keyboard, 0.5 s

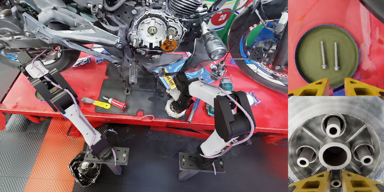R 201 802 441, -2 100 7, 82 -3 57, 11. L -552 747 577, -35 88 32, 68 0 74, 16. Camera 856, 1 84 55, 100 -1 0

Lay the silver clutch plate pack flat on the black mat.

R> f11 w1 k1 x11
